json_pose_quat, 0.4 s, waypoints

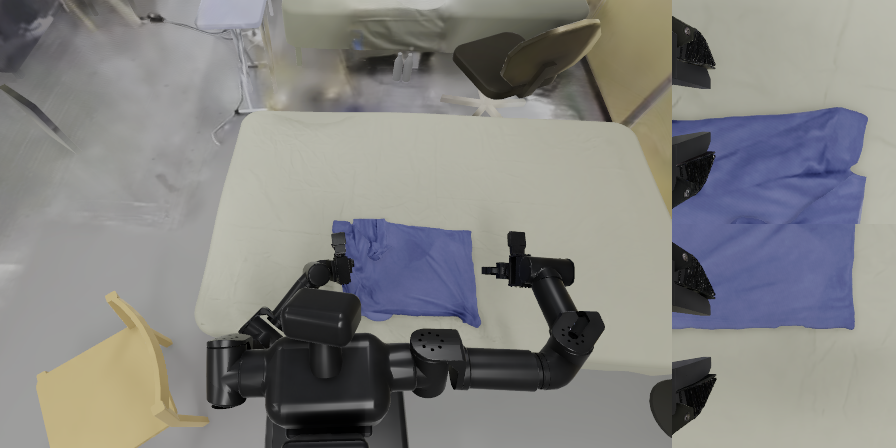R 355 -603 174, 34 -4 -94, -12 -99 0, 37. L 449 -36 71, 43 5 -90, 10 -99 0, 38. Camera -88 -34 1448, 46 0 -89, -3 -100 -2
{"right": {"position": [0.355, -0.603, 0.174], "rotation": [0.011, 0.983, -0.059, 0.176], "gripper": 0.037}, "left": {"position": [0.449, -0.036, 0.071], "rotation": [0.012, -0.973, -0.051, -0.224], "gripper": 0.038}}

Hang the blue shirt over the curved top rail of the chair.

{"right": {"position": [0.355, -0.603, 0.175], "gripper": 0.038}, "left": {"position": [0.454, -0.047, 0.070], "rotation": [0.012, -0.974, -0.055, -0.218]}}
